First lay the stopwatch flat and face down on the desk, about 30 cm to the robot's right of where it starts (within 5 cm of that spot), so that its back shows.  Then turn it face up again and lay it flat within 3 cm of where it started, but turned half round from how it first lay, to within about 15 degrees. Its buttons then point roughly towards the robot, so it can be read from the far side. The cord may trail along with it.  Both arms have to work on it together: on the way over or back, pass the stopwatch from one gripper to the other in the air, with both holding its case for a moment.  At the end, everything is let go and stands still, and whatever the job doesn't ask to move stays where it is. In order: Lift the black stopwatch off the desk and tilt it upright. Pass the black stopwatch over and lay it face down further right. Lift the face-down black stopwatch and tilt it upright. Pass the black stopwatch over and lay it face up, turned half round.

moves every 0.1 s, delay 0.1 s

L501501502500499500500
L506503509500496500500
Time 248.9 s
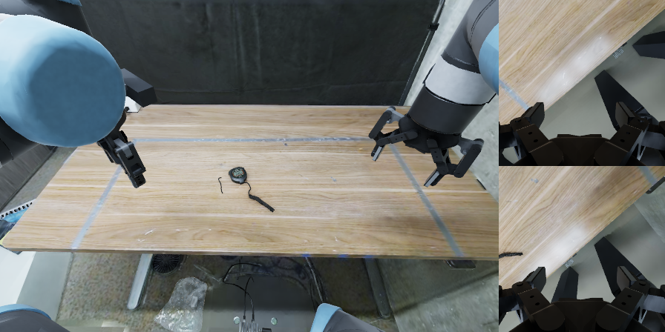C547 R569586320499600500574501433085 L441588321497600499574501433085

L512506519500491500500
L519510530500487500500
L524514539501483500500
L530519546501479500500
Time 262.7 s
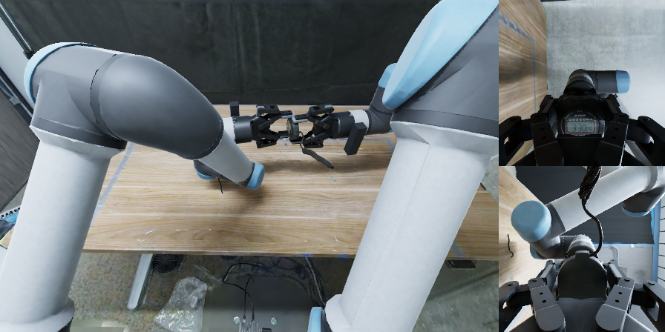C547 R527604376402500483500400500062 L529605384598500517500400500056

R501500500500500500460
R501500500500500500460
R501500500500500500460
R500500500500500500460
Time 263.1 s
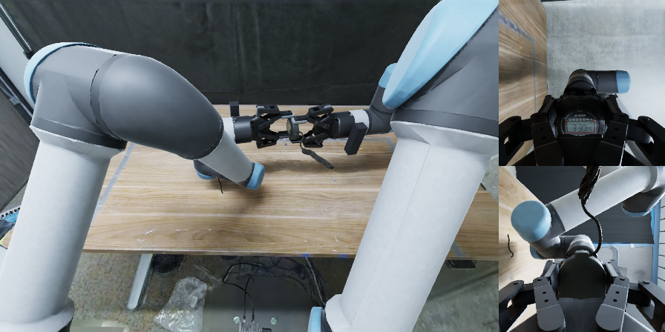C547 R527604376402500483500400500055 L529605384598500517500400500056

R500500500500500500460
R500500500500500500460
hold
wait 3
L500500500500500500529
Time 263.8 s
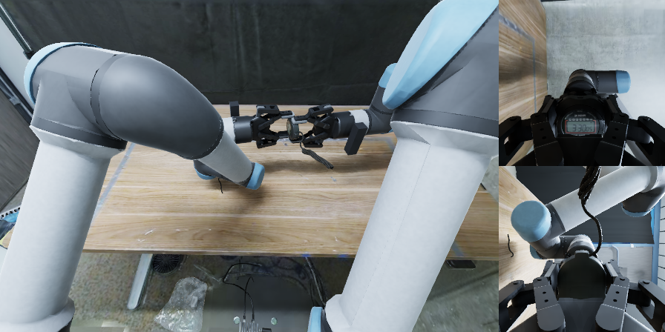C547 R527604376402500483500400500055 L529605384598500517500400500056

L499500500500500500529
L499499500500500500529
L500500499500500500523
L500500499500500500510
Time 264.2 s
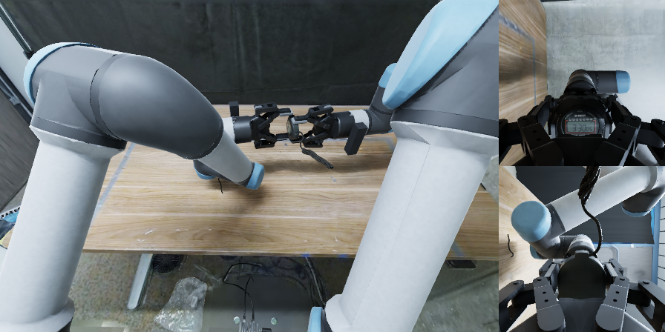C547 R527604376402500483500400500055 L529605384598500517500400500080

hold
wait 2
L483499498
L453499493
L440499490
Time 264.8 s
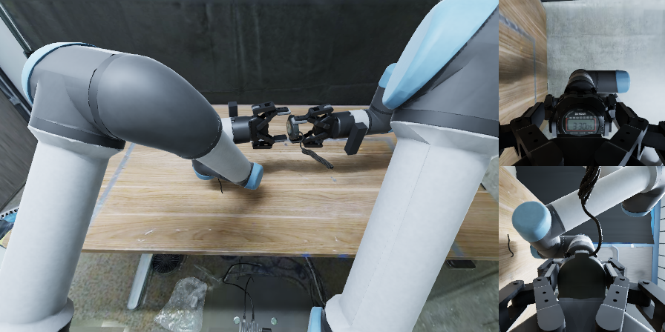C547 R527604376402500483500400500055 L525605383598500517500400500085

L461499492
L487499497
hold
hold
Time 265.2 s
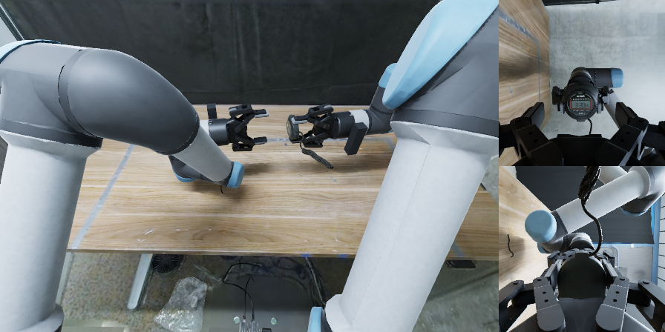C547 R527604376402500482500400500055 L513605381598500517500400500085

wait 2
R500501499502499500490
R500503496507497499490
R499506490514494498490
R499511485522491498490
R499515480529487497490
R501520478535484497490
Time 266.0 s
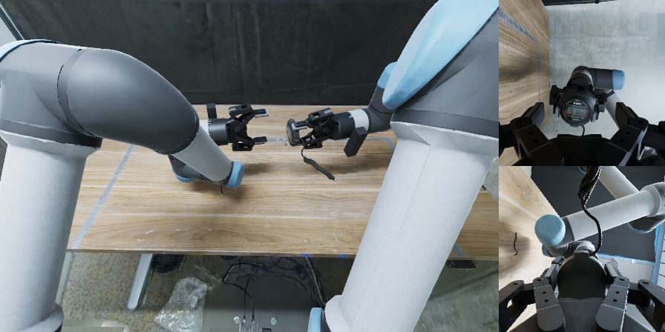C547 R527607372403506475499402480055 L513605381598500517500400500085

R502524477540480496490
R506529478544477496490
R510532481546474495490
R515534485547471495490
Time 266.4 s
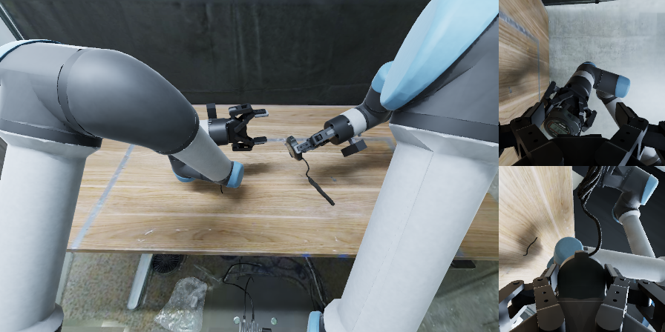C547 R529617364413527460506424435055 L513605381598500517500400500085

R519535491548468494490
R524534498548465493490
R528532505546464492490
R531527512543462490490
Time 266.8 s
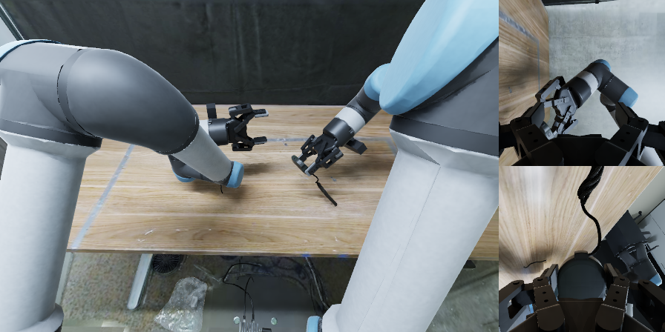C547 R537629362434560455535471411055 L513605381598500517500400500085

R533521517540462489490
R533514522536463487490
R533508525533465486490
R531502527529467485490
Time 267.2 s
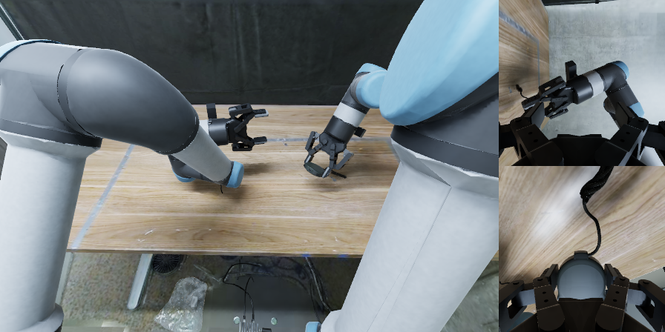C547 R549637369464588468572505431055 L513605381598500517500400500085

R529496526525470485490
R526491524521473486490
R522489521517478487490
R517489517513482489490
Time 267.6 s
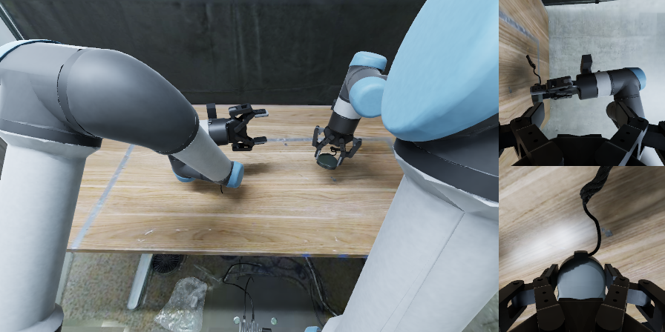C547 R560635378489599489593506464055 L513605381598500517500400500085

R512491512509487491490
R506494507505492494490
R502497503502496497490
hold
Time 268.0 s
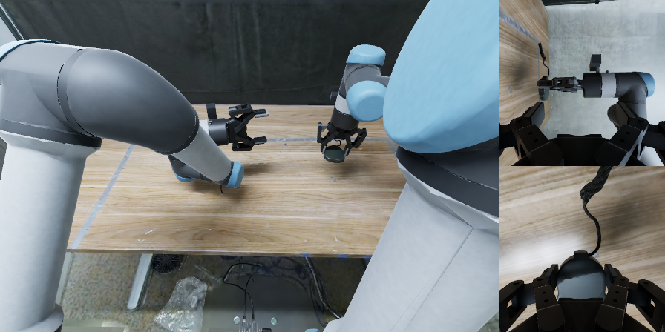C547 R565632383500600499598499478055 L513605381598500517500400500085

hold
hold
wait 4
R500516502
R500552503
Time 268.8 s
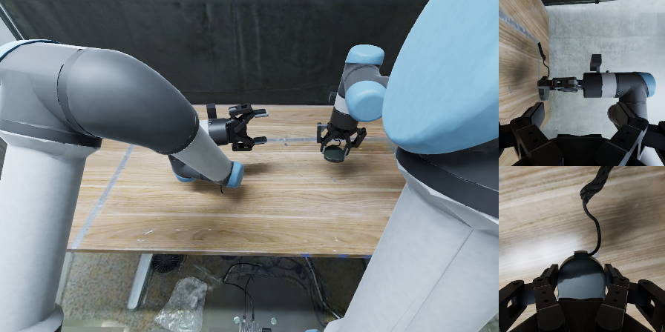C547 R564632383501600499598499480055 L513605381598500517500400500085

R500585501
R499581497
R499545496
R500514497
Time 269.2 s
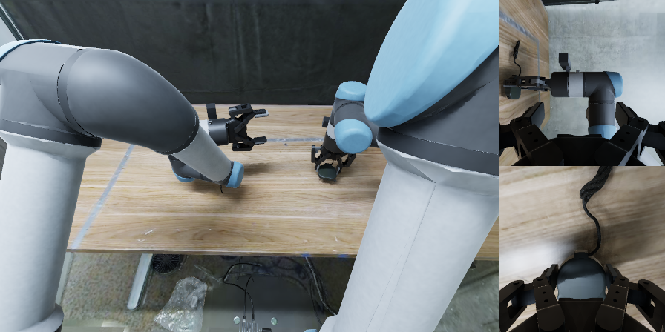C547 R564656383501600500598499480055 L513605381598500517500400500085

R500503498
R500503498
R500503498
R500503498
R500502499
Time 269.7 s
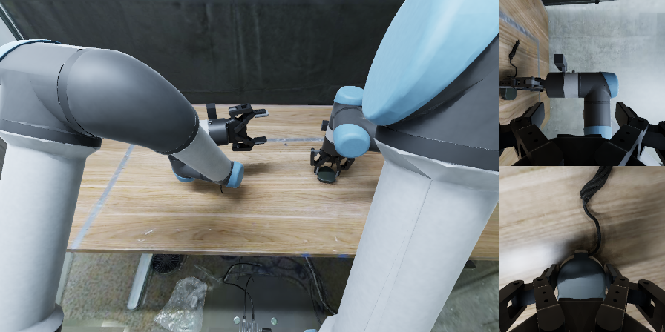C547 R564657383501600500598499480055 L513605381598500517500400500085

hold
hold
R500500500500500501530
R500500500500500501530
R500500500500500500530
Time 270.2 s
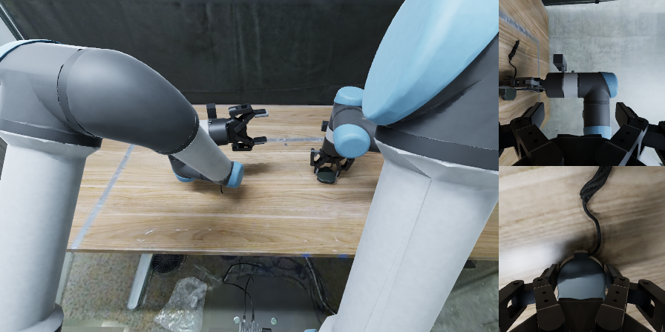C547 R564658383501600499598499480055 L513605381598500517500400500085

R501500500500500500522
R501500500500500500509
hold
hold
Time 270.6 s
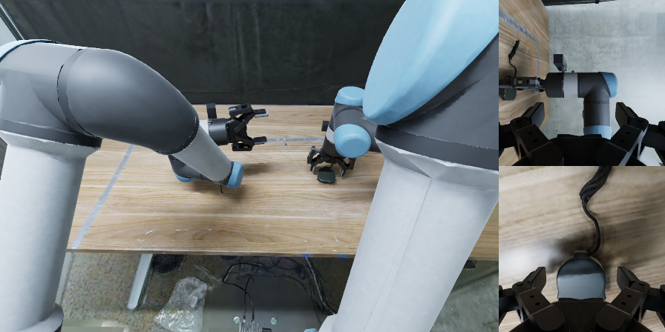C547 R564658383500600500598500480085 L513605381598500517500400500085

hold
R500483501
R500450501
R500435500
R500455500
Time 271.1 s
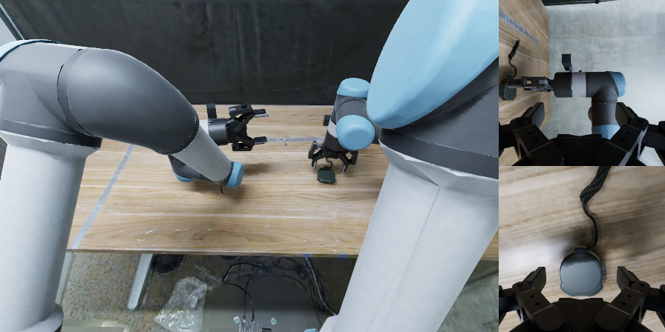C547 R564648383500600499598500480085 L513605381598500517500400500085

R500484500
R500497501
R500498501
R500498501
R500498501
R500498501
R500498501
R500498501
R500498501
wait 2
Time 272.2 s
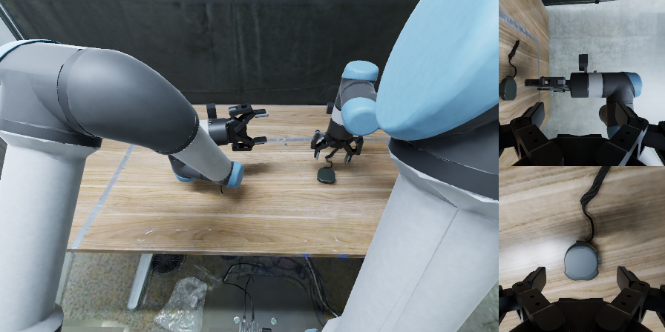C547 R564641383500600499598500480085 L513605381598500517500400500085

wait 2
R500518501
R500550502
R500564500500499500500
R499544499
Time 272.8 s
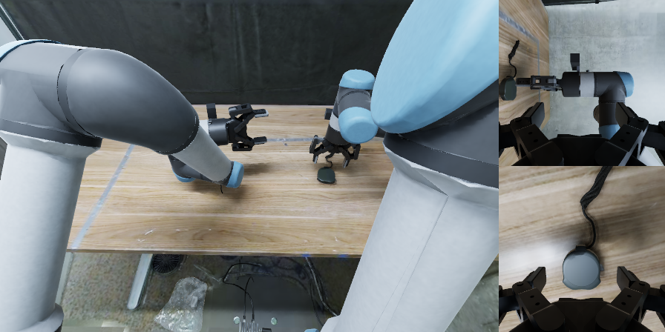C547 R565650384500600500598500480085 L513605381598500517500400500085

R499516498
R500503498
R500503498
R500503498
R500503498
R500503498
R500503498
R500502499
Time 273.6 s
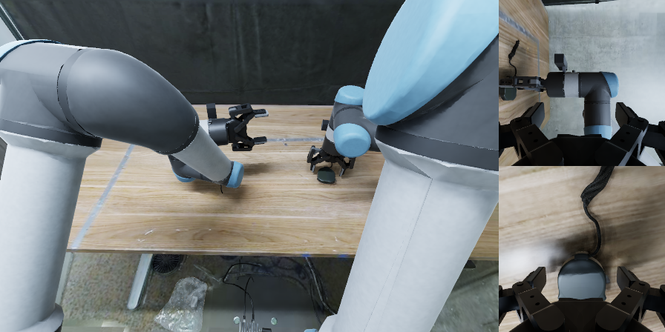C547 R564657383500600500598500480085 L513605381598500517500400500085

hold
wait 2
R500500500500500500460
R500500500500500500460
R500500500500500500460
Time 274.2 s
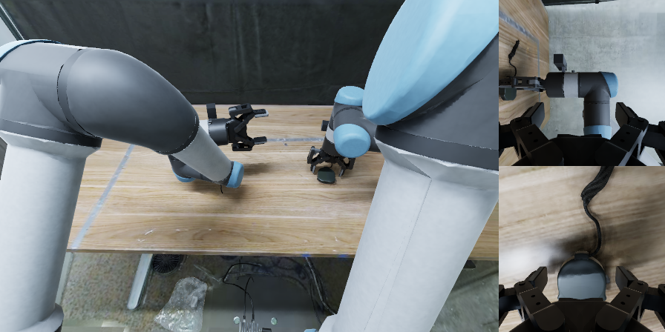C547 R564657383500600500598500481074 L513605381598500517500400500085

R500500500500500500460
R500498500500500500460
R500499500500500500460
R500498500500500500460
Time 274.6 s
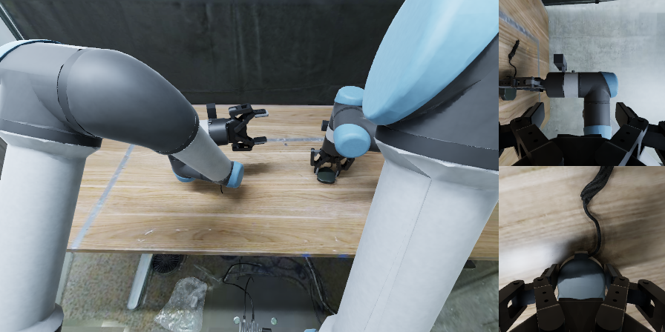C547 R564657383500600500598500481054 L513605381598500517500400500085

hold
R500497501500499501490
R498493502497497504490
R494485504494493507490
R491477506492490510490
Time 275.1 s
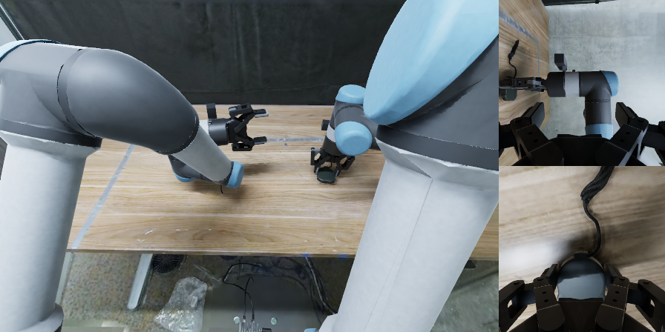C547 R564657383499600498598501482054 L513605381598500517500400500085

R489470505491489512490
R489464504491489514490
R489460502491490515490
R490461501493491514490
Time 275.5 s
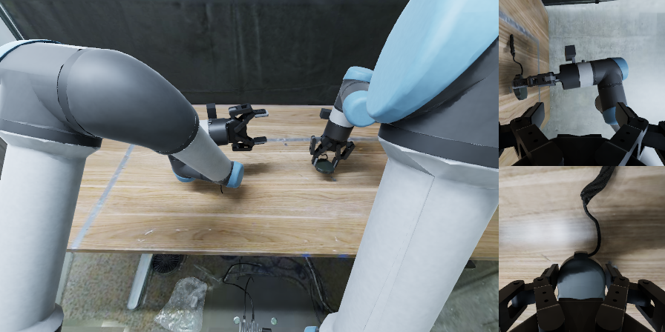C547 R559646384483597484599516495054 L513605381598500517500400500085

R491466500494493511490
R494477500497495507490
R498488501499498503490
R500497501
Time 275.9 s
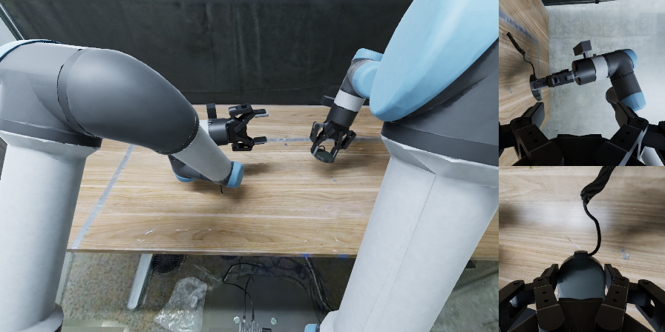C547 R556635384473593475596528502054 L513605381598500517500400500085

R501498501
R501498501
R501498501
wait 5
R498500499499499501490
R493500496498497505490
R486500491495495511490
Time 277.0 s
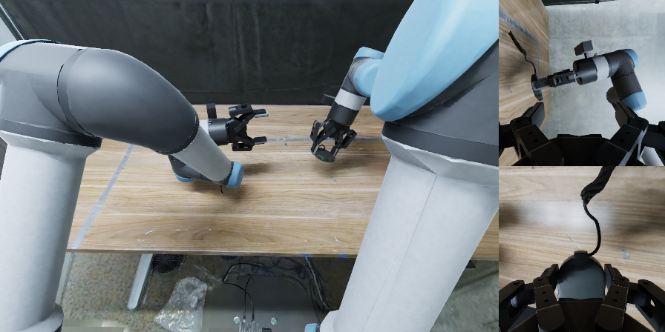C547 R556635384472593474596529503054 L513605381598500517500400500085

R479499487493492517490
R474497484492491522490
R469493484492491527490
R466488484492492531490
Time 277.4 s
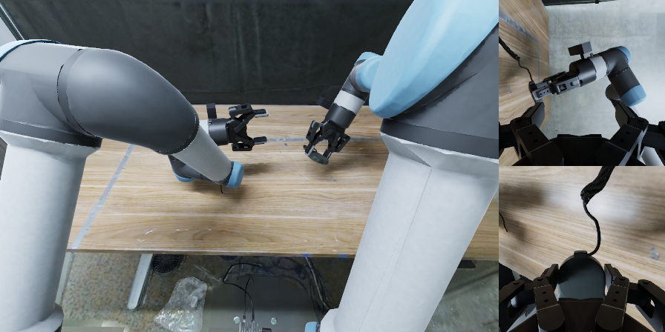C547 R548633379456582464586550508054 L513605381598500517500400500085

R465481488493494534490
R467476493495497535490
R469471500496502535490
R473469507498505534490
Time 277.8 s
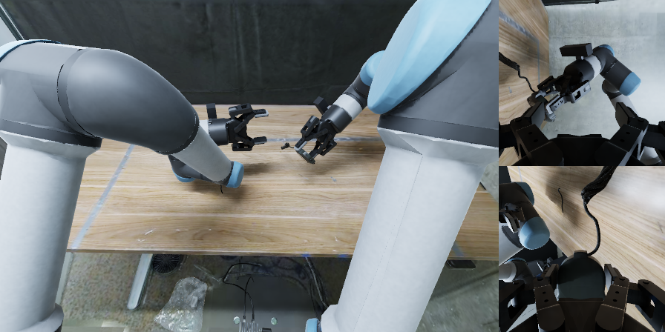C547 R536625375429554454558581507054 L513605381598500517500400500085

R477468514499509532490
R482470520500511529490
R487473524500514525490
R492478526500514521490
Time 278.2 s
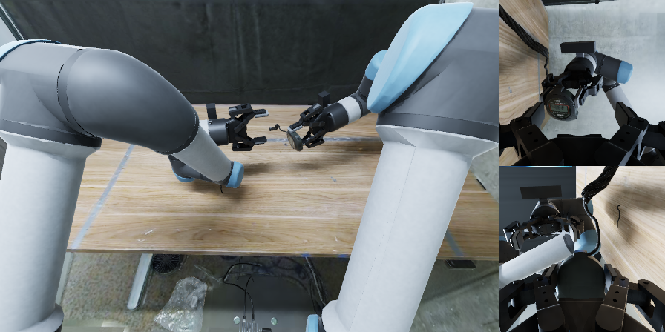C547 R528612380410521463522597501054 L513605381598500517500400500085

R495483526501514516490
R498488523501512512490
R499493518500510508490
R501497511500506505490
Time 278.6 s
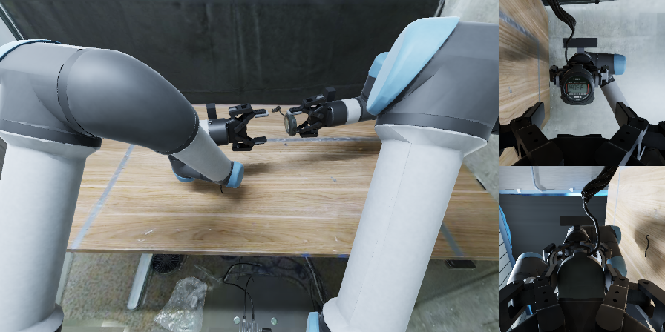C547 R526605388402503479503600501054 L513605381598500517500400500085

R500501505500502502490
R501503502
R500504501
R500503500
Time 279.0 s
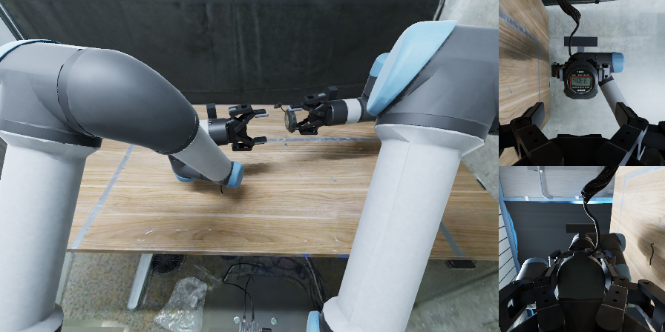C547 R526604391402500482500600501054 L513605381598500517500400500085

R499503500
R499503500
R499503500
R499503499
R499503499
R499502499
R499502500
R499502500
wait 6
L518501504
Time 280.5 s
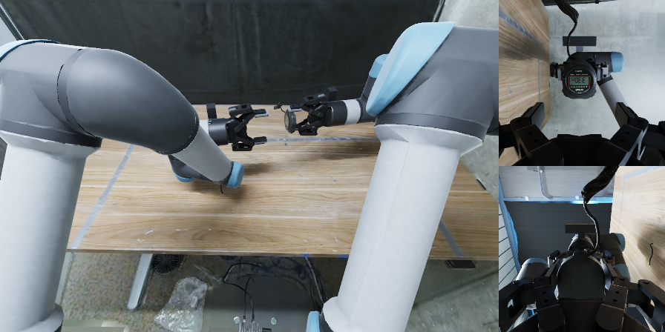C547 R526605391402500482500600501054 L513605381598500517500400500085

L550502510500500498500
L564502511
L543502506
L515502501
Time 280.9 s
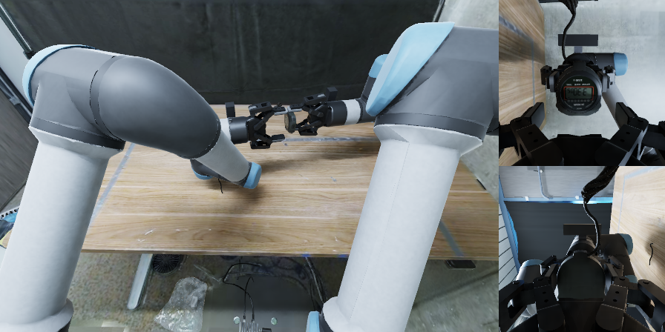C547 R526605391402500482500600500054 L526605384598498517498400500085

L502502500
L501502500
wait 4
L500501500501500500483
L500501500501500500483
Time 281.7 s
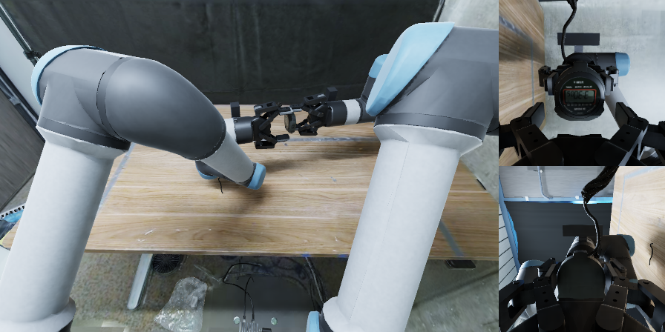C547 R526605391402500482500600500054 L530605384598498517498400500084

L500501500500500500483
hold
L500500500500500500494
L500500500500500500495
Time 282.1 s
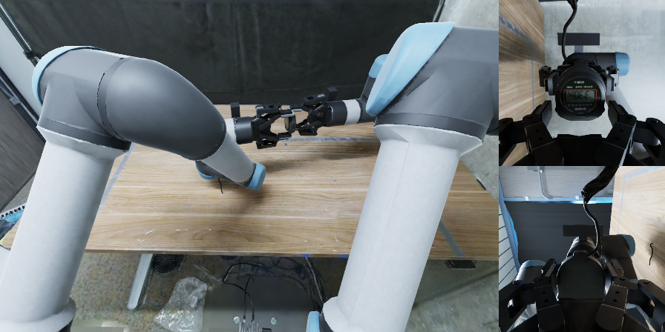C547 R526605391402500482500600500054 L530606384598498517498400499067

L500500500500500500495
hold
L499500500500500500460
L499500499500500500460
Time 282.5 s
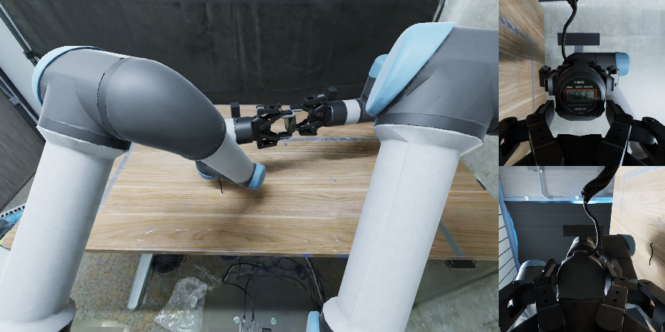C547 R526605391402500482500600500054 L530606384598498517498400499062

L499500499500500500460
L500500500500500499460
L500500500500500499460
L500500500500500500460
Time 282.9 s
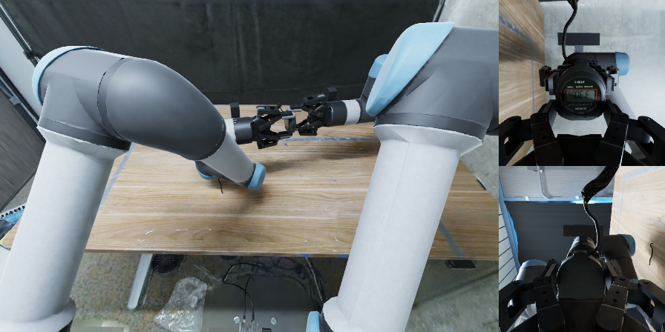C547 R526605391402500482500600500054 L529606384598497517498400499056

hold
R501500500499500500531
R501500500499500500531
R501500500500500500531
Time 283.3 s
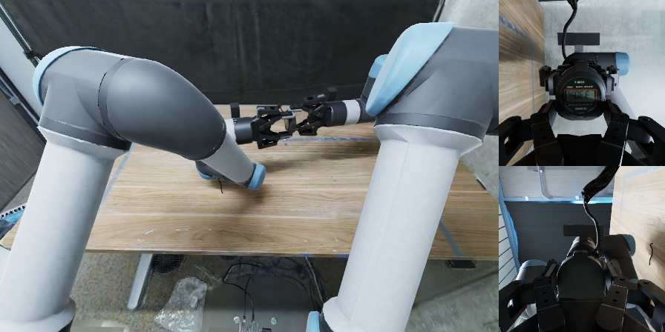C547 R526605391402500482500600500059 L529606384598498517498400499056

R501499500500500500522
R501499500500500500510
hold
hold
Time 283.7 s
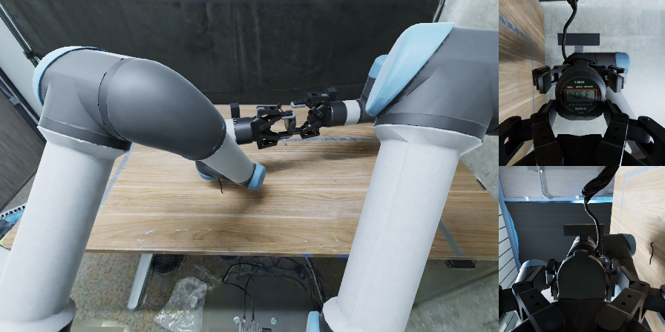C547 R526605390402500482500600500085 L529606384598498517498400500056

hold
R526500506
R573500514
R593500515
R563500509
R520500502
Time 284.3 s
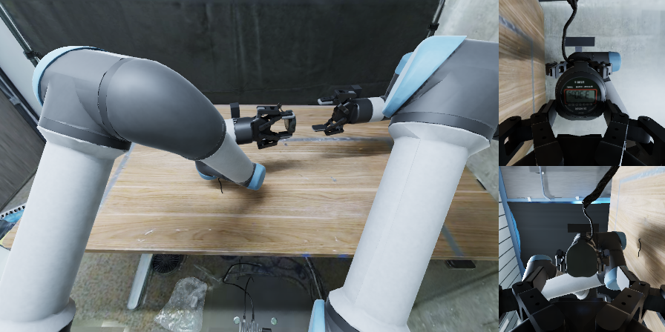C547 R548605395402500482500600500085 L529606384598498517498400500056

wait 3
L500499501
L501499504499499501490
L503500509498497502490
L505501514496496504490
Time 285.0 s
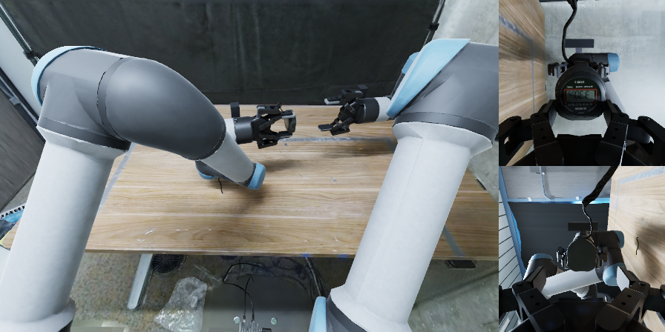C547 R551605395402500482500600500085 L530606385598499518499400500056

L506502518495495505490
L507503521493494507490
L507506523492493509490
L507509523491492511490
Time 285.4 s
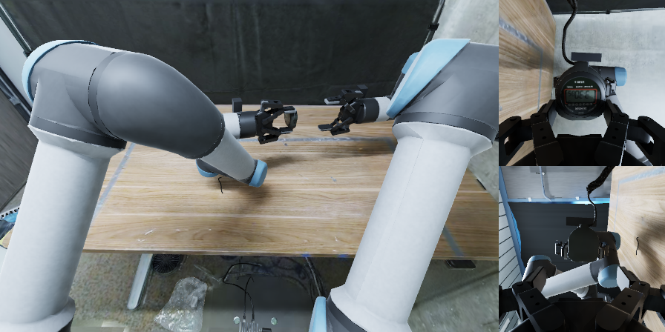C547 R551605395402500482500600500085 L531607392597507525505400508056

L505513523491492513490
L504517522491491514490
L502522520491492516490
L499526516491493518490
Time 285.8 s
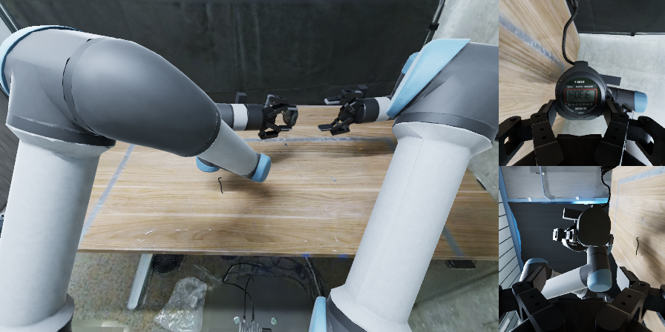C547 R551605395402500482500600500085 L532611399592524532518404519056

L495529511490494521490
L491531506490494522490
L487533501490495523490
L482534495490497524490
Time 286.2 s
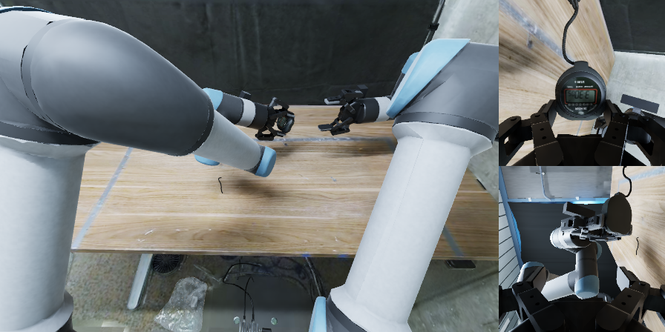C547 R551605395402500482500600500085 L530623404577553535541416535056

L478534489490499525490
L474532483491500525490
L471530479491502525490
L467526475491503525490
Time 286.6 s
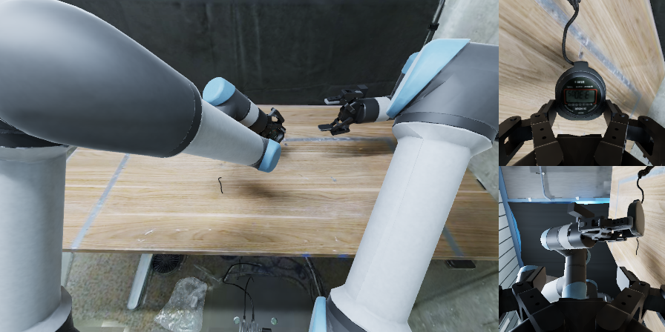C547 R551605395402500482500600500085 L521635400556578528564438546056

L465522473490504525490
L464518471491505523490
L465515470491506522490
L466511470492506520490
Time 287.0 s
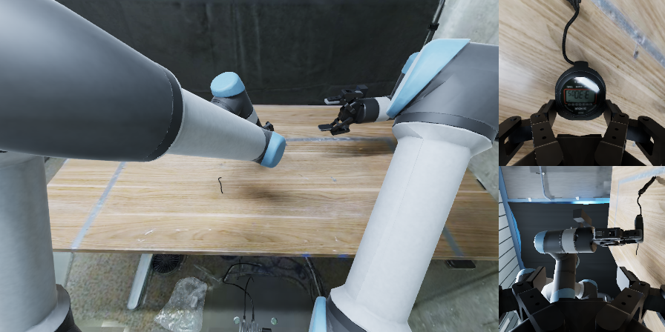C547 R551605395402500482500600500085 L508643390530594515581467548056

L468507472493506518490
L470504475493506516490
L474502478494506513490
L479501482495505511490
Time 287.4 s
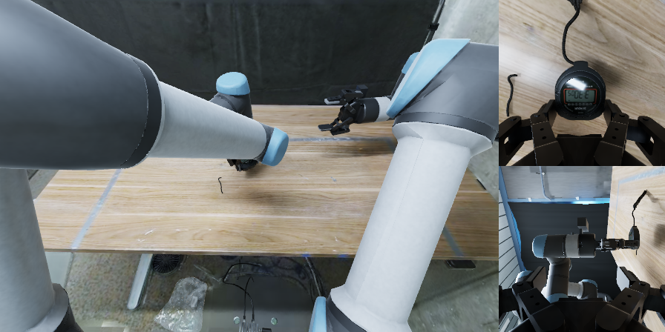C547 R551605395402500482500600500085 L496646380509600504589490544056

L485500487497504507490
L492500492498502505490
L497500497
hold
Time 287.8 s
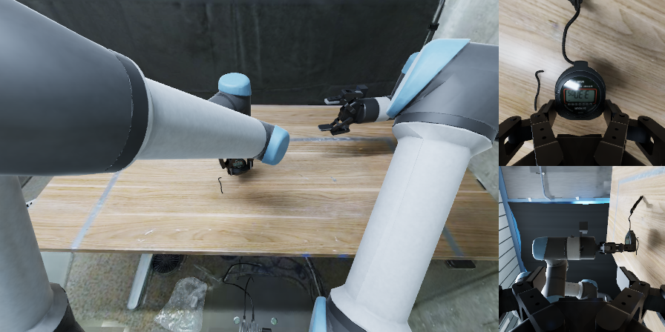C547 R551605395402500482500600500085 L491646376500600500592500540056

hold
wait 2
L502513501
L501536501
L501546500
